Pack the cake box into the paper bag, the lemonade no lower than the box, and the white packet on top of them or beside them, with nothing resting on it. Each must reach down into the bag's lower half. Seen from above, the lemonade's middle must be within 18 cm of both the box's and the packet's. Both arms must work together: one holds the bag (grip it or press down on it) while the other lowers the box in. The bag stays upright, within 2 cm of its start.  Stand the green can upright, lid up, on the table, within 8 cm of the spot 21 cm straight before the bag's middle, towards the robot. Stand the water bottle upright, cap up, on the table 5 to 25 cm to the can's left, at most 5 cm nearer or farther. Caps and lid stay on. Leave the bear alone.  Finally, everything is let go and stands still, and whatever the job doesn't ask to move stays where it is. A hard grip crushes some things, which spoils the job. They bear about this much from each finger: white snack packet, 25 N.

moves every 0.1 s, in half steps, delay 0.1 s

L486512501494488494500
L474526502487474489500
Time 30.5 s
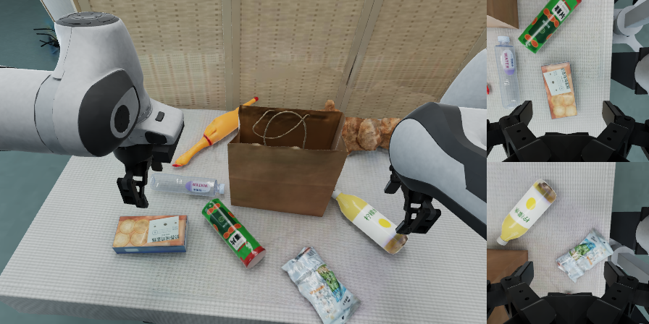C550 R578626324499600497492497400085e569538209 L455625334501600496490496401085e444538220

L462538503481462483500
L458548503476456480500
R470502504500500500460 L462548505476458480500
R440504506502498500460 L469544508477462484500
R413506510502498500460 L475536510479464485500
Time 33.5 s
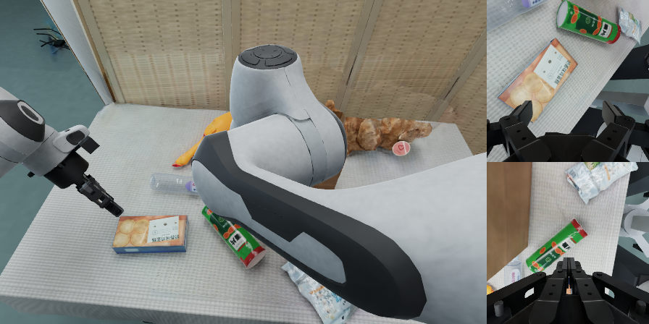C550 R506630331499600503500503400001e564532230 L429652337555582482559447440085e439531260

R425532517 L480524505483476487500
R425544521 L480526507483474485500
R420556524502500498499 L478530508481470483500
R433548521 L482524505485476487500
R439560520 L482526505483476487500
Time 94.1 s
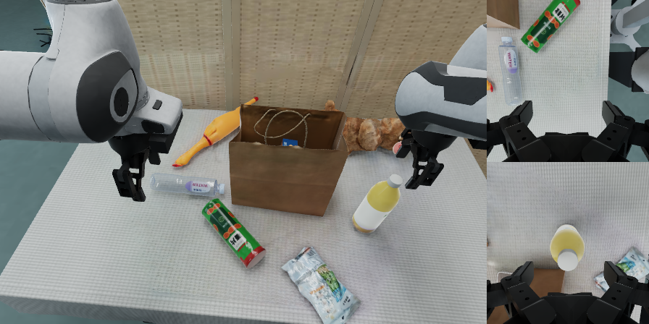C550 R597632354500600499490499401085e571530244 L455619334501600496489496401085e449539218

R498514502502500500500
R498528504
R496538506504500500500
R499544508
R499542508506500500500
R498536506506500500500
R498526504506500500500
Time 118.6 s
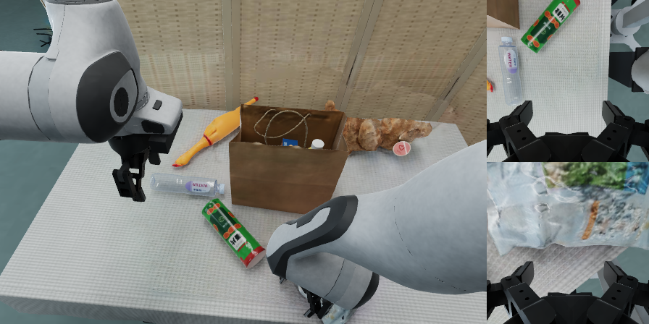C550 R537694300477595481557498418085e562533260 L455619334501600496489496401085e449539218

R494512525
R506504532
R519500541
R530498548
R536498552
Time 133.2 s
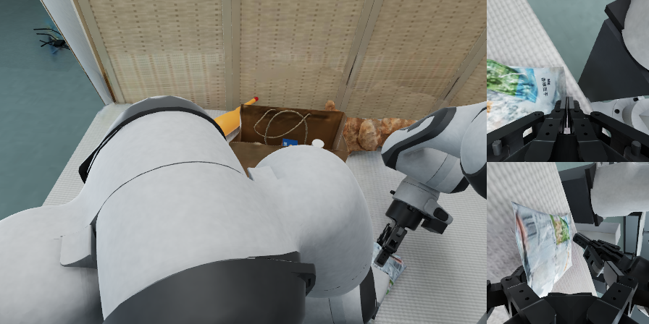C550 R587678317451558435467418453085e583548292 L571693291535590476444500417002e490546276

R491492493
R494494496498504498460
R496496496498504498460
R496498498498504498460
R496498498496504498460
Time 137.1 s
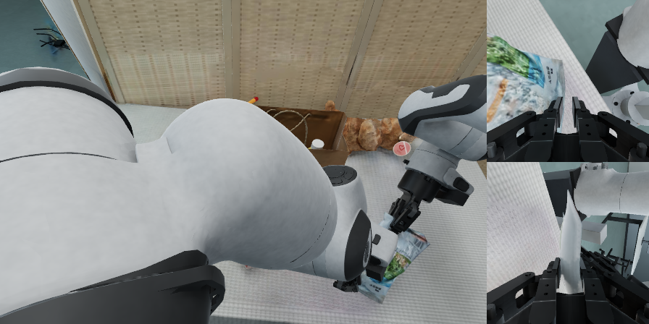C550 R585652322454563437475423442020e580538277 L567669303534591476443500418020e474537269

R488402503522458500500 L399404551507506518540
R486404501522460500500 L390424554509506517540
R488406497518462499500 L383446553509504515536
R491414491516464499500 L383470547509502515524
R503438480506470498500 L406490533507500514513
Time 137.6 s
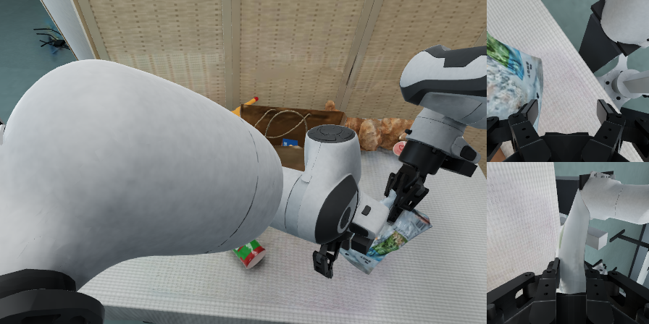C550 R580635328464573442489435425020e577533264 L553655310523595478437497422078e461532263

R504440478504470498500 L404502531507500514500
R503434480506470500500 L400510531507500514500
R499422484508466501500 L388512536507500516500
R501432484506472500500 L404510529505500514500
R498434500512474497500 L409502521505502512500
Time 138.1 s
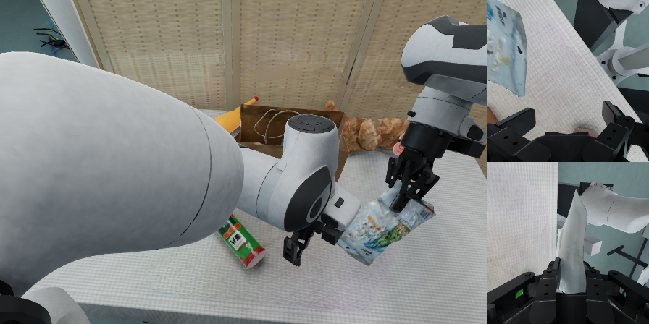C550 R578621326471576442504440420019e576531255 L536657318514598483436495423085e456531260

R497438510516474497500 L413492514505506512500
R495434516518472497500 L405488513507508512500
R499452516516478495500 L420484508505506508500
R499450518516478495500 L416484508505506508500
R499446518516476497500 L411486510505508510500
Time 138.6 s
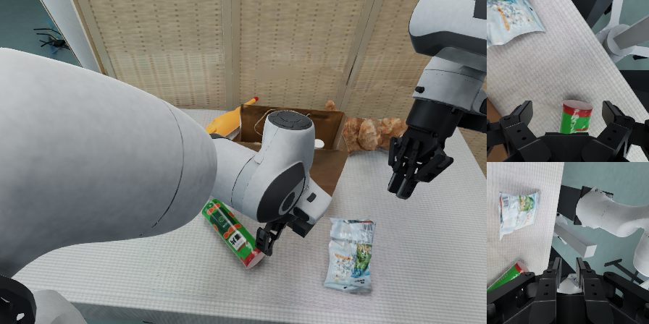C550 R575609327476581446515449416019e575531248 L522659323505599486435493424085e453531259

R497438520518474497500 L401490513507510512500
R499452518514478495500 L418490508505510508500
R495448520516478495500 L416490508505510508500
R494446525518476497500 L413490510505510510500
R490438529520474497500 L403490515507510512500
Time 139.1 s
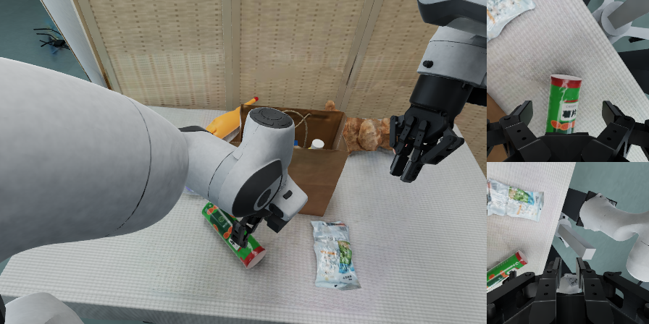C550 R572599329480585451526456414019e575531245 L510660327497599489433490426085e450531257

R496452524516478495500 L420488508505508508500
R488454529516478495500 L418490508505510508500
R483456535516476495500 L415490510505510510500
R475452544518474497500 L403492513507512512500
R483464537514480495500 L422490508505510508500
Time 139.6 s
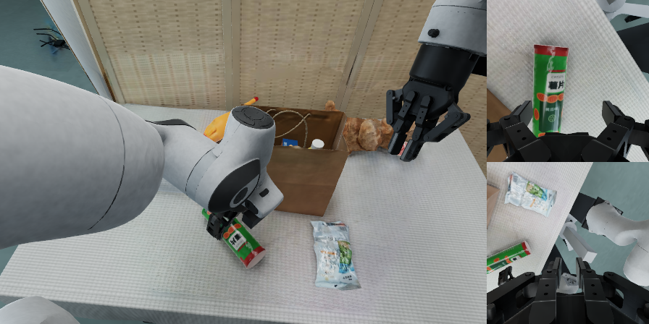C550 R567587333484590459540468414019e574531243 L494661333488599494431487429085e448531255

R477468546514480495500 L420490508505510508500
R470474552516478497500 L417492510505510510500
R462476563518476499500 L405492515507510512500
R470484560514480497500 L424492509505508508500
R463494571516480497500 L422492510507508508500
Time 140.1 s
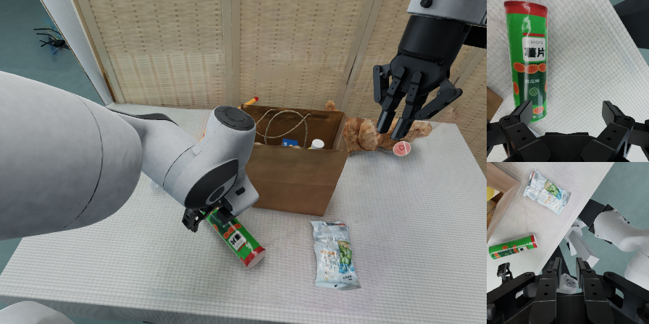C550 R560580337487593465551476417019e573531243 L479662337479598497429483431085e447530254

R458502579518480499500 L421494514507510508500
R450504588520476501500 L411496516509512509500
R461506575516482499500 L429494511506510506500
R457508575516482499500 L427496511506510506500
R454510580518480501500 L423496514509510507500
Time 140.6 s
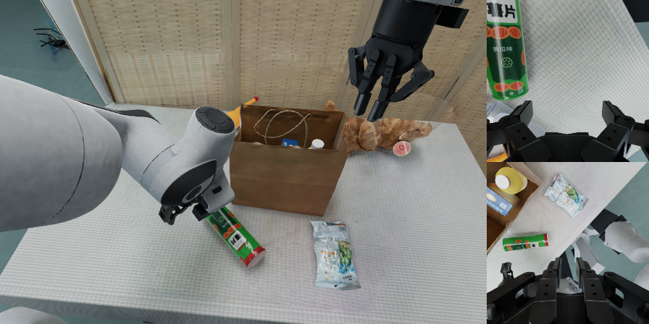C550 R552579345490595472560484422019e572531247 L466663341472596501428480434085e446530254

R446510586520476503500 L411496518509510509500
R457510573516482501500 L431496511506508506500
R449510578518480501500 L456496503504506502500
R444510584520478503500 L482494497502506500500
R440510587520476503500 L496494494
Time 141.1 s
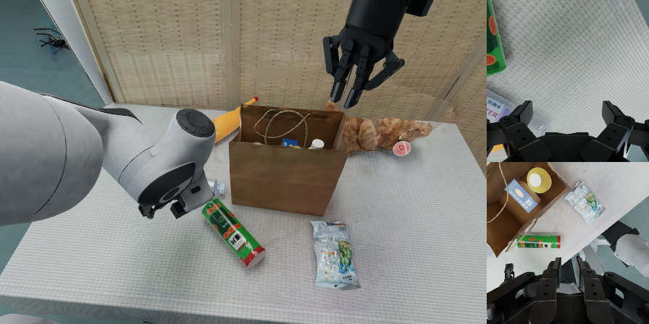C550 R543579355490598481571493430019e570531251 L454663345467594505427478435085e446530254

R434510591522474502500 L497494492
R429510593522472502500 L497494492
R434510591522474502500 L497494492
R433510593522474502500 L497494492
R435510593522474502500 L498492494
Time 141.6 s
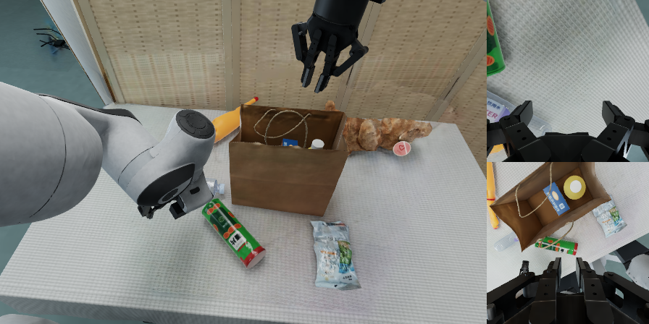C550 R532579365489599490581503441019e568532256 L454664345467594505426478436085e446531254

R436508589522476502500 L498492496
R453508572518484501500 L498494498
R459508565512490499500
R464508559510494499500
R466506559508496497500
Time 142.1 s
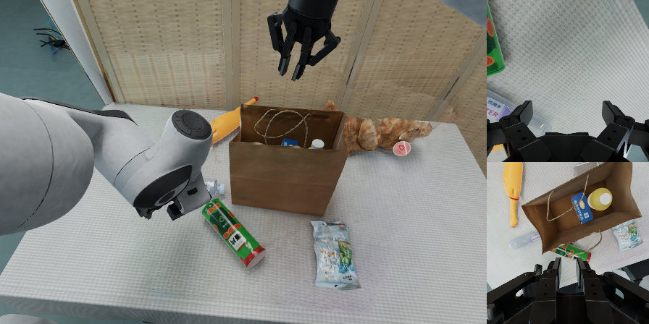C550 R523580373487599498587510451019e566533262 L453662344468594507425479437085e445531251

R468508556508496497500
R470510554506498498500
R474510550506498498500
R475510548506498498500
R477510546506498498500
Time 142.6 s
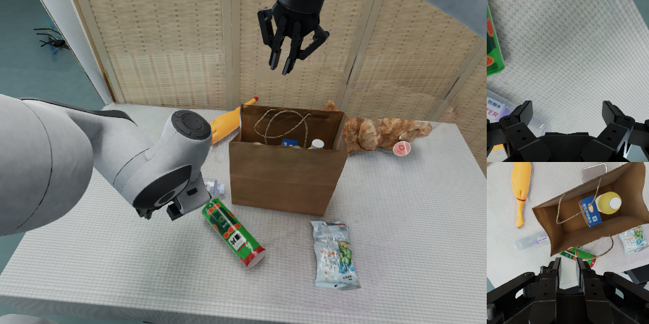C550 R519580378487599499588511453019e565534267 L453662344468594507425479437085e445531251

R477508544506500498500
R479508542506500496500
R483508535506500496500
R486510533506500496500
R490510529504500496500
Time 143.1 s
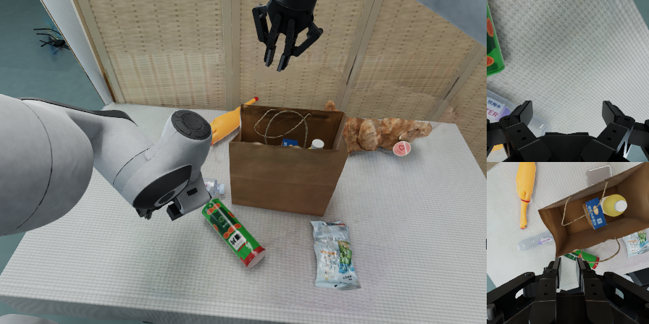C550 R517580380486599499588512454019e564535269 L453662344468594507425479437085e445531251

R492510529504502496500
R492510527504502496500
R492510527504502496500
R494510525504502496500
R493506521
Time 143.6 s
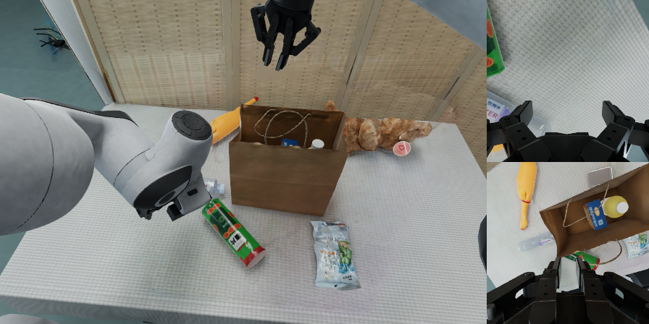C550 R516580382487599500588511455019e563536271 L453663344468594506425479437085e445531251

R497502512
R500498506 L500498504
R502496500 L500498504
R504496498
R504498496
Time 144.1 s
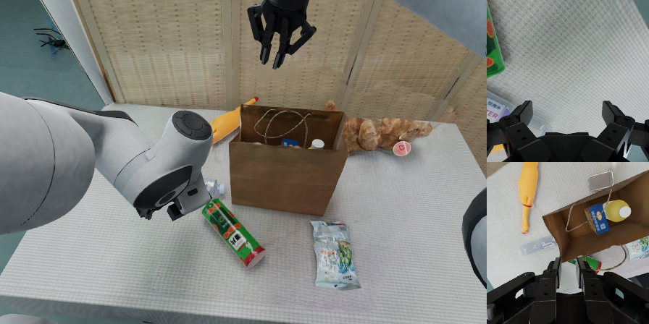C550 R515581384488599501588511454019e562536272 L453663344468594506425479437085e445531252

R504500496
R502500494
R502500494
R500500494
R502500494
R502500494
R502500494
R502502496
R502502496
R502504496
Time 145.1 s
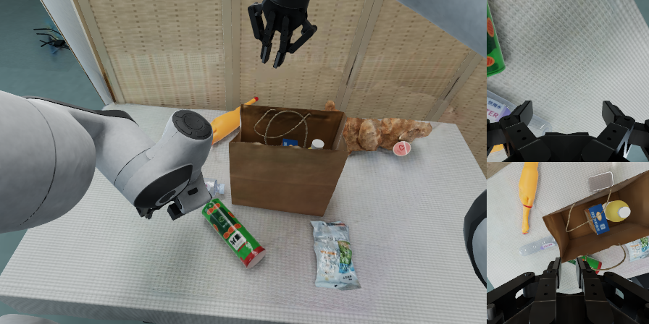C550 R516580384488599501588511454019e562536272 L454663344468594506425479437085e445531252

R502504496
hold
hold
hold
hold
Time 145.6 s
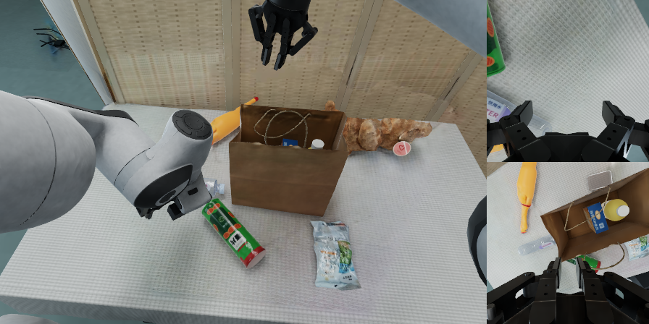C550 R516581384488599501588511453019e563536271 L454663344468594506425479437085e445531252

hold
R515514481500508500540
R529528460498518500540
R544540439498524498540
R538532443498520500540
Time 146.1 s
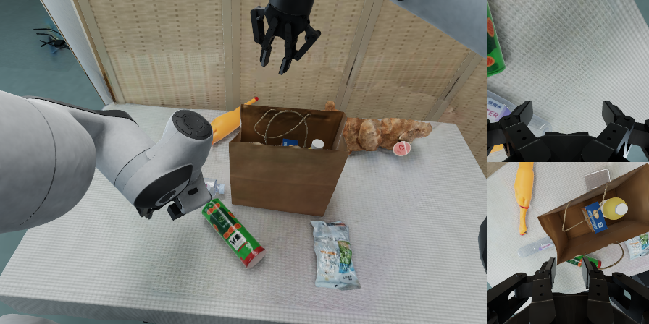C550 R518584381489599501585510448046e564535267 L454663344468594506425479437085e445531252

R541534435498520500539
R543536433498524500526
R549544428498526500513
R538534443498520500500
R540536441500522500500
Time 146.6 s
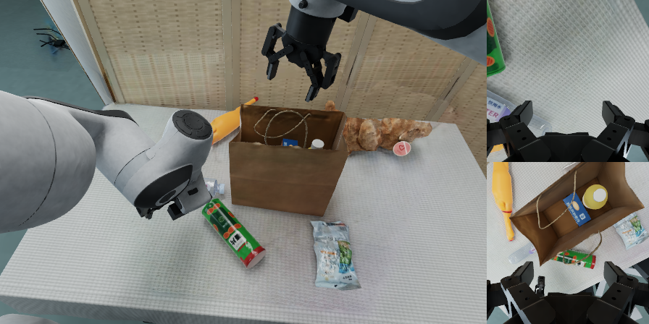C550 R525590371490599501577509437085e568532256 L454663344468594506425479437085e445531252

R542536439500524500500
R545542433498528500500
R536532445498520500500
R538532445500522500500
R540534443500524500500
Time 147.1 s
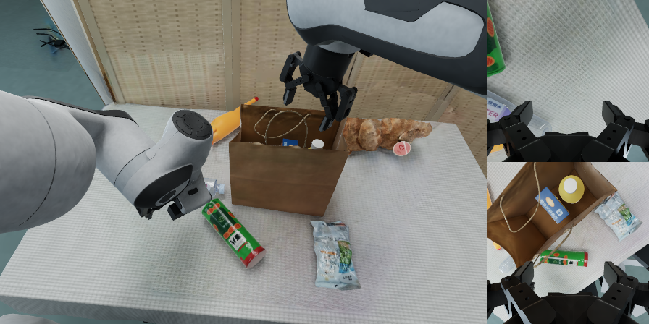C550 R533598359490600501566507425085e571531242 L454663344468594506425479437085e445531252

R546540437500528500500
R536530449500522500500
R537534451500522500500
R537542451500524500500
R538552447500528500500
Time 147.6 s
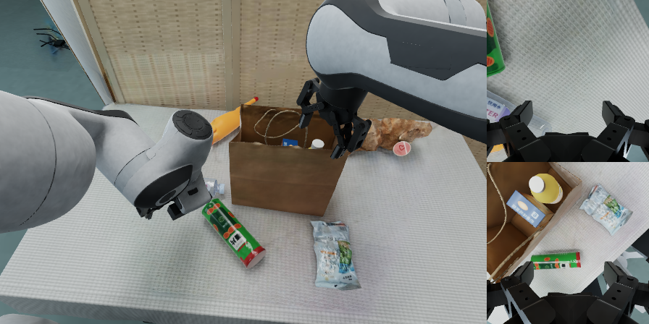C550 R540605350491600501555505417085e574531233 L454663344468594506426479437085e445531252

R531540460500522500500
R527548464500522500500
R524554468500524500500
R524568468500528500500
R518552477500522500500
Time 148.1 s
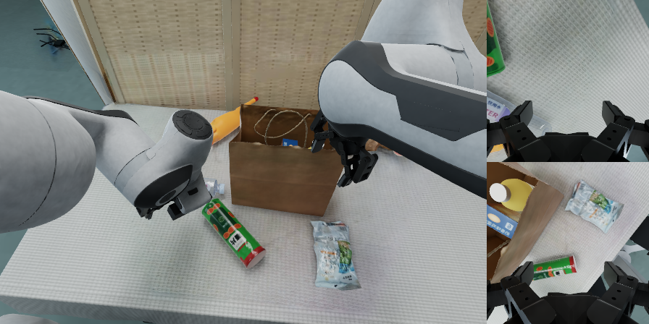C550 R546618341492600501541504409085e575533225 L454663344468594506426479437085e445531252

R513558481500522500500
R509562487500526500500
R505574490500528500500
R502556494500522502500
R498562498498522502500
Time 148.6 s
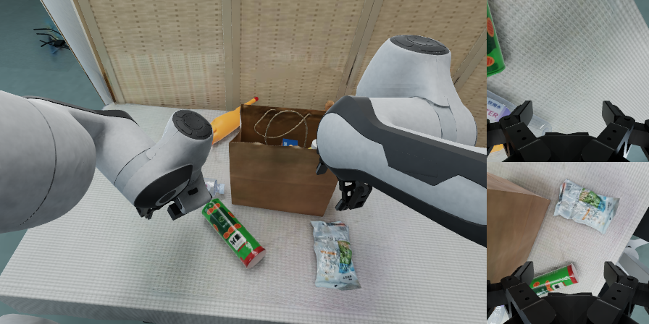C550 R549630338493600501528503404085e574533224 L454663344468594506426479437085e445531252

R494568506498526502500
R493580511496530502500
R491566513496522502500
R491574515494524502500
R491578519494526502500
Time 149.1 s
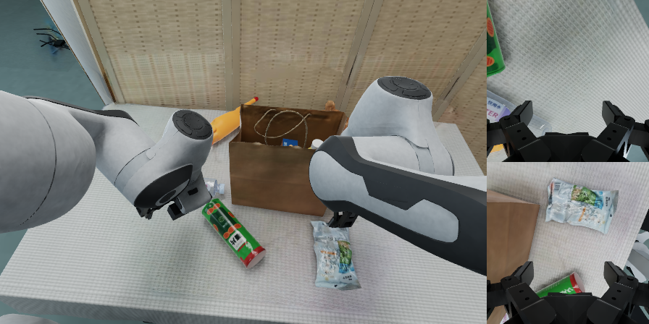C550 R550643336494600502514503401085e572532227 L454663344468594506426479437085e445531252

R491588519494530502500
R491570517494522502500
R491576517494518502500
R489580519496514502500
R489586519496514502500
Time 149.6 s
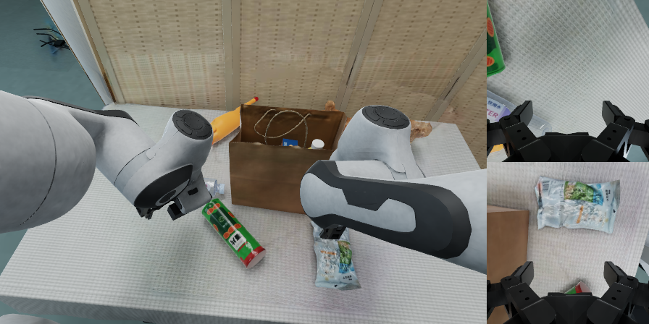C550 R550658336494600502500502400085e570531238 L454663344468594506426479437085e445531252

R489574517496512502500
R491568517496508504500
R491560517496506504500
R491552519496504504500
R491546517
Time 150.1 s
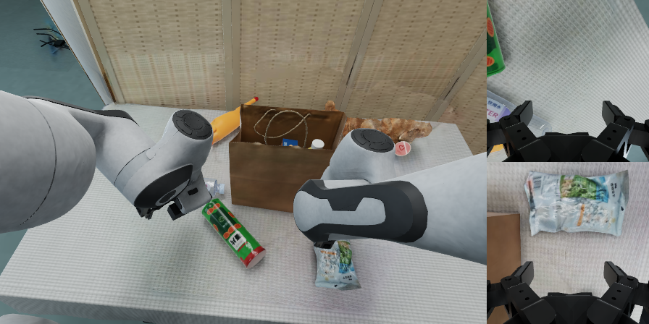C550 R550670336494600501496501400085e569531249 L454663344468594506426479437085e445531252

R491540517
R491534519
R489530517
R489528517
R489528517
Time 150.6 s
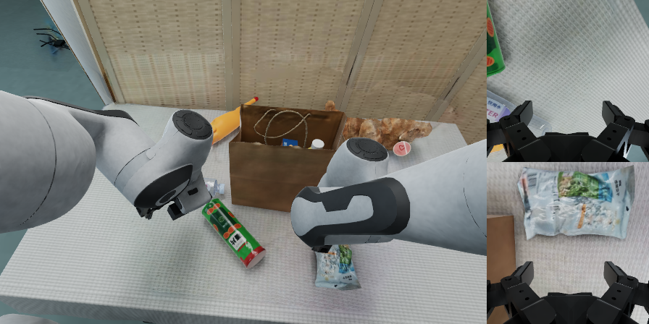C550 R550676336494600501495501400085e568531255 L454663344468594506426479437085e445531252

R491528517
R491524517
R491520517
R491514517
R491510517
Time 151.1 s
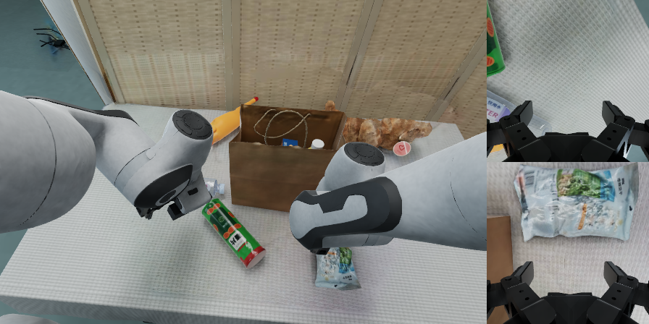C550 R550678336494600501495501400085e568532258 L454663344468594506426479437085e445531252

R491508519
R491508519
R491508519
R495506516
R497504512
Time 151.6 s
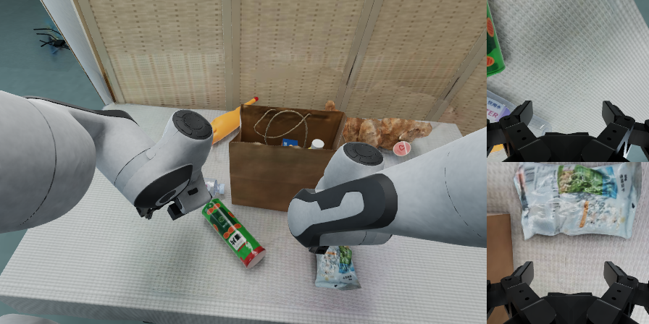C550 R549679337493600501495500400085e567532259 L454663344468594506426479437085e445531252

R498502506
hold
hold
R500496496
R500496496
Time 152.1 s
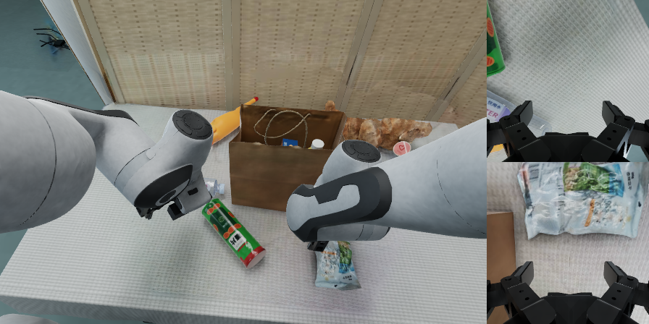C550 R549680338493600500495500400085e567533263 L454663344468594506426479437085e445531252

R500496496
R502496496
R502496496
R502496496
R502496496
R502496496
R501526490
R503554482500498498500
R503558482
R501576486
R498588494
R496580502
R496572502
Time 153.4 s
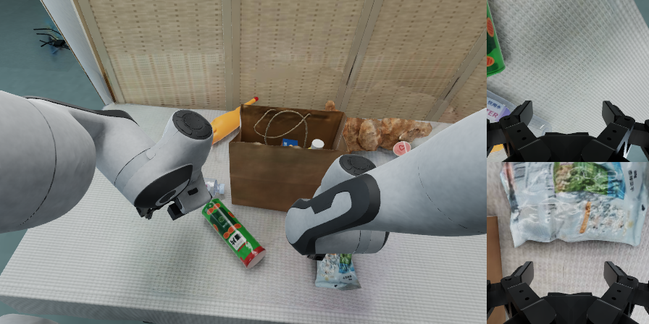C550 R550688335493600500496500400085e567535269 L454663344468594506426479437085e445531252

R494554506
R493538511
R507524514
R521516513
R531512518502512502500
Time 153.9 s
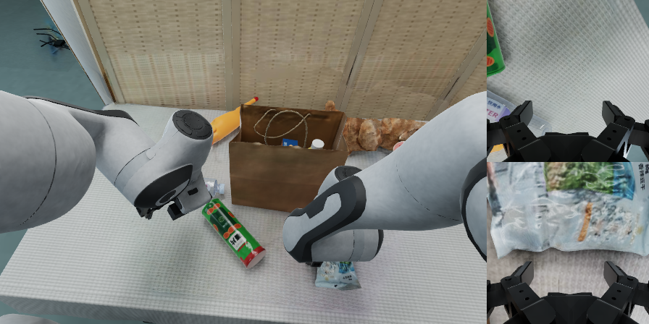C550 R551695334494600499496499400085e566538277 L454663344468594506426479437085e445531252

R538512521502524502500
R540512523502532500500
R538512521502538500500
R536514521502542500500
R535514519500544500500
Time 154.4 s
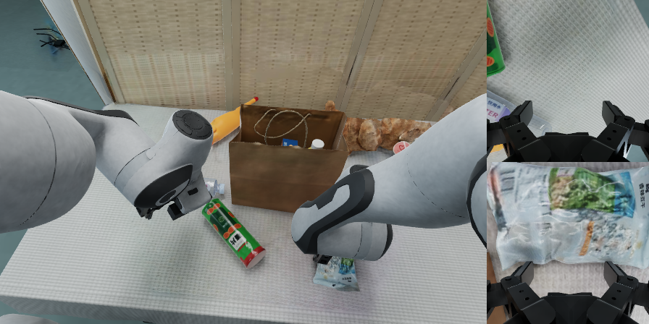C550 R557695336493600501481500402085e568538277 L454663344468594506426479437085e445531252

R537514517500544498500
R539514517500546498500
R541516513500546498500
R539516511500546498500
R538516499500534498500
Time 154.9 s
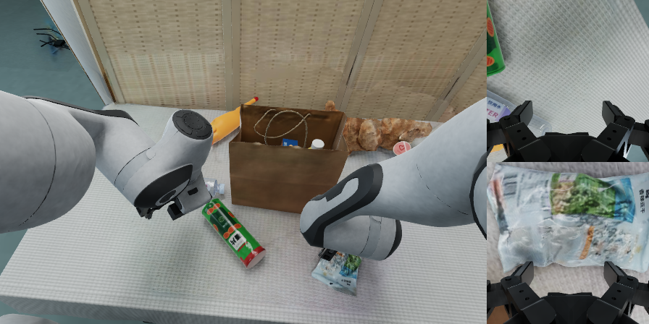C550 R565695338493600503453500412085e569538277 L453663344468594506426479437085e445531252

R537516489500520498500
R533516484500512498500 L527504486497496492460
R532516478500508498500 L554508474495494486460
R530516474 L579512460491490481460
R522514476 L568510463491492483460
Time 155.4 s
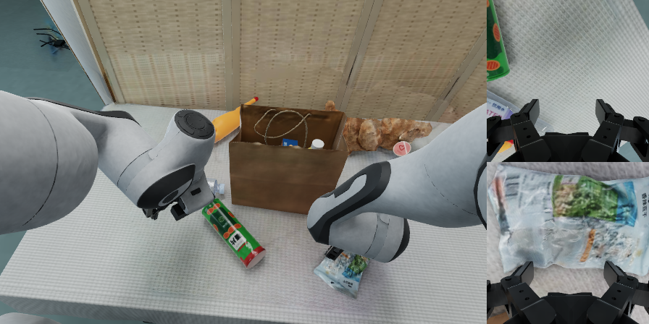C550 R570695337494600504446500416085e571538278 L457663343470595505426480436062e445531252

R517514479 L569512461491490483460
R511512481 L575512456491488481460
R509512481 L585514452488488477470
R507512483 L565514461491490483485
R507512483 L567514459491492481500
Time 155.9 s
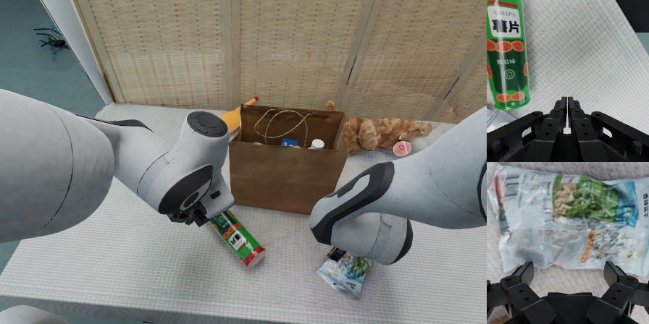C550 R572695337494600505445501416085e571538278 L472665336481598498428485433002e445531252

R507512483 L571516457490490479500
R505512486 L585518452488488477500
R505510486 L566516463491492483500
R499482490 L570518465493492480499
R493452492 L574520465490490479499
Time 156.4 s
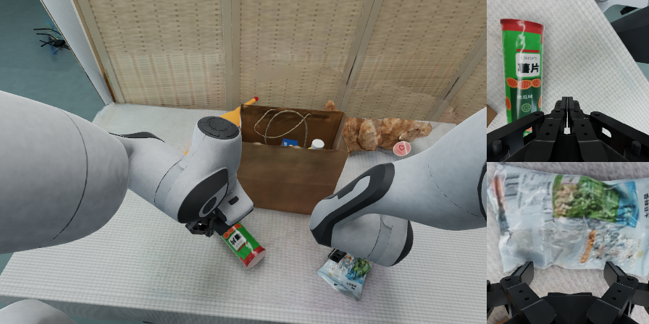C550 R572695336494600505445501416085e571538277 L484666330490599493430488430002e445531252

R488424497 L585524460490490477499
R484426501 L566522471493494480499
R494436506492500505500 L568526473493494480499
R508452505483500509500 L572528473492492478499
R525466508475500514500 L584532468490490477499
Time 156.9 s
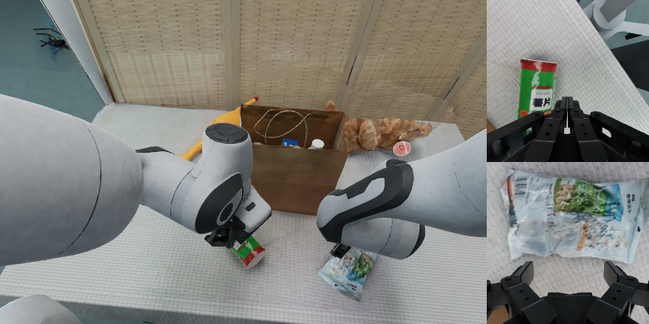C550 R571687335492600500445496416085e572534268 L498666322503599487434492425002e445531253

R525478516481500509500 L565530477493494482499
R532480524481500511500 L565532477493494484499
R532482524477498512500 L571532477493494480499
R534484524473498514500 L582530474492492478499
R528490526479498512500 L565528483495494484499
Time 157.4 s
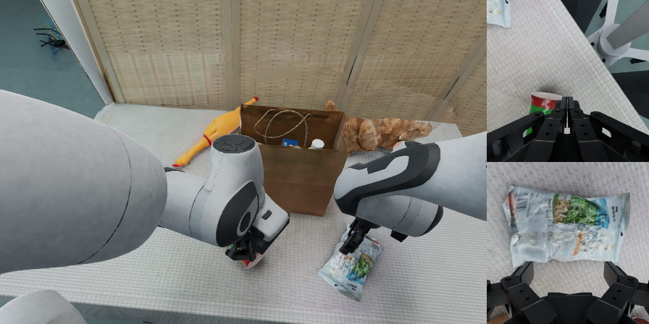C550 R575683334484598488446481418085e574534266 L510668315514597482437495422002e447531256

R532494528477498512500 L567528483495494484499
R534494526473498512500 L575528485493492482499
R536492525469498514500 L587530482492490478499
R532496528477498510500 L566530491495494484499
R536496529477498510500 L568532491497494488499
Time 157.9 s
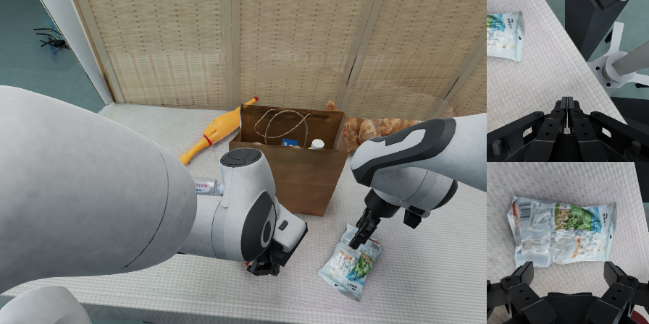C550 R580680335475593474449464422085e576536271 L523669308526594477441497420002e451531258

R538494525475496510500 L574532491497494488499
R542490523471496512500 L585532486497492486499
R538492523477496510500 L566532493499494490499
R544494525475498510500 L568534493500496494499
R546494523473496510500 L572536491
